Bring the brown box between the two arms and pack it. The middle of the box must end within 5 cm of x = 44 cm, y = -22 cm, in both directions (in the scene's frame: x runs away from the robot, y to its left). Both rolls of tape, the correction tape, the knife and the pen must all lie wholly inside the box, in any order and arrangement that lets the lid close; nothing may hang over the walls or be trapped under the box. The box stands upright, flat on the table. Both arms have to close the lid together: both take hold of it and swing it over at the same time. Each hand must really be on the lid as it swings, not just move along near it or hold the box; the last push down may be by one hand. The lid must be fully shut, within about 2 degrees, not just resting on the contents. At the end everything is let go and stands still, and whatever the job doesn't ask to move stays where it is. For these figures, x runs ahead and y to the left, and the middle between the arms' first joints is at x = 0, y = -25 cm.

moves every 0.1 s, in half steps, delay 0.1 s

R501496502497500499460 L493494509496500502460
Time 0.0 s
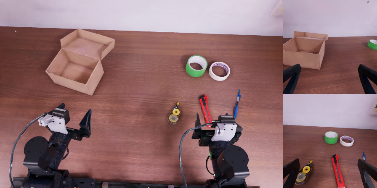C564 R555652305505519598600495496094 L444650313527513595596493473094

R504490505494500501460 L486488519495502504460
R507500510483498501473 L474490542484504509460
R509496516478496501491 L472482556481510512473
R502482514487494501500 L484470544489512509485
R499482518487490499500 L486470548490516511500
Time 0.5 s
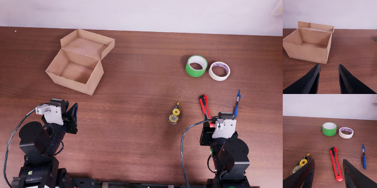C564 R558657306506534594600495495047 L437655320523529593597492478030

R502482521485490500500 L477468558488516514500
R502482521485492500500 L474466561489512516500
R501484523482490499500 L471470565487514516500
R504488524480490500500 L465476570484512518500
R506488524482492499500 L464468568490512517500
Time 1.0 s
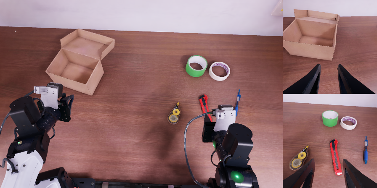C564 R560662309504553585600496498047 L431657331526550583596492475029

R506490524482490499500 L462476569487512516500
R507490527480490498500 L457478573486512517500
R507488527482492499500 L461476571489510516500
R508492529482492499500 L457478573488510518500
R510496528478492499500 L452484575482508519500
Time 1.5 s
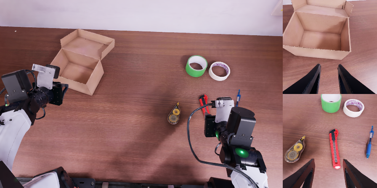C564 R561667311501569572600497502047 L425660341527566570595492471029

R510490528484492498500 L451482573486506519500
R512490532482492499500 L446486576486506519500
R512496532480492498500 L442490577483506521500
R512494532482494499500 L447490573486504519500
R514496531482494499500 L445494574485504520500
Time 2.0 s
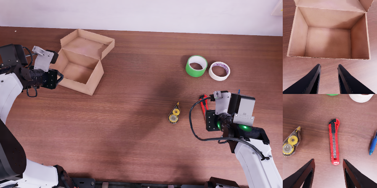C564 R563672313498584553600499506047 L417663354524582553594493467029

R516498532481496497500 L446494571482504519500
R517498534482496499500 L447494575484506518500
R517498530486496497500 L453496564487506516500
R516494528489496496500 L461494556491506515500
R517492525491496495500 L467492549495504513500
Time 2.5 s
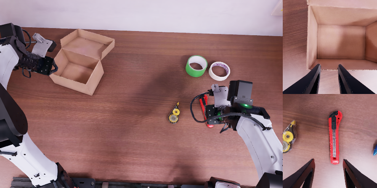C564 R564676316495592538600502508047 L409665364519591536594494466029

R517492525494498496500 L471492543497504512500
R515490524496498495500 L477492536498504510500
R514490522496498495500 L479494533497502508500
R513488520 L484492529501502506500
R512490519500500496500 L485488526501502506500
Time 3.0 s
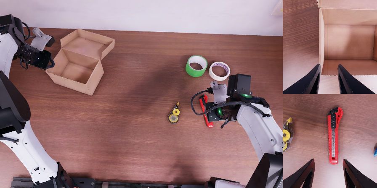C564 R565677317495595531600502510047 L405665368516594531594496465029

R511490515498500496500 L486484523501502506500
R511492515498498496500 L483480527501502506500
R510492518 L487484525502502506500
R510490518 L490490522504502505500
R510486518 L494492516
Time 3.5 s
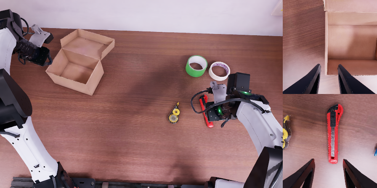C564 R565678316495596528599503510047 L403664370514595528594497465029

R510486518 L496494515
R510486518 L496494515
R510486518 L496494515
R508488514 L497494512
R505494507 L499496507
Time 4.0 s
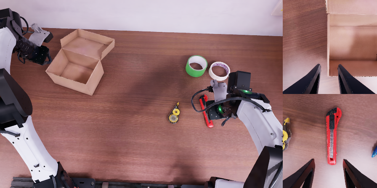C564 R566677318496595530599501511047 L403663372513595530593498464029

R503498503
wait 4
L502508504
L502516506
L506538515
L510556522500502500500
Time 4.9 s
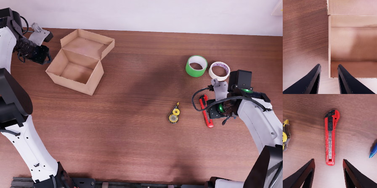C564 R566676319496595530599501511047 L402664373512594531593500464029

L513574520
L514586513492502497500
R499510503 L512574503492500497500
R499518507 L510558498493500499500
R498544516 L508534494
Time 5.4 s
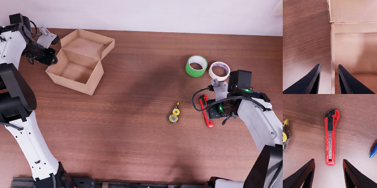C564 R566677319496595530599501511047 L404675378513594531593500462029

R497568519498498501500 L506522493
R493588514494498502500 L505520491
R489600500490496502500 L505520491
R488580492490498502500 L505520491
R487560486490498502500 L505516491
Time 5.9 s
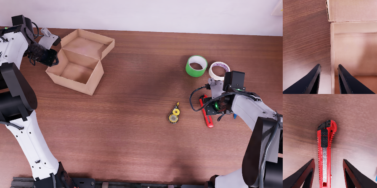C564 R568690327496595532599500511047 L404677378513594530592500462029

R487536484492498501500 L504510494497498497472
R486524482494498502500 L501504497499498498472
R487518484 L501502497499498498492
R487516484
R486518482 L504472500504498500500
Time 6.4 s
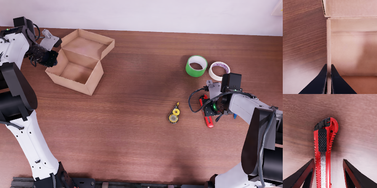C564 R568692327496595531599500511047 L404678378513595529592499462005

R486518482 L510442502510498502500
R487514484 L513418505514498503496
R492508491 L537410495514496503496
R496504495 L560404483513494501496
R497502499 L572402475513492499496
